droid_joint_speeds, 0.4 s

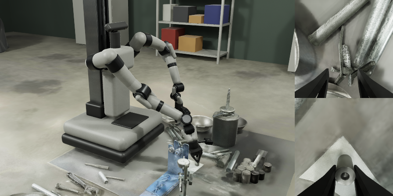R joints -16 -31 8 -41 -65 43 -34, 561 27 45, 19 18 -97, 68 -74 0, 25. L joints -47 67 -94 -88 63 28 -1, 281 372 91, 3 0 -100, -48 -87 -1, 41. Torso joints 13. Base. Camera 1065 -1357 947, -48 80 -34, 86 52 0

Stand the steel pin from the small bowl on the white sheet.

[0.01, 0.00, 0.01, -0.01, -0.02, 0.00, -0.01, 1.00, 0.07, -0.06, 0.03, 0.08, -0.01, -0.03, 0.00, 0.56, 0.000, 0.000, 0.000, 0.000]
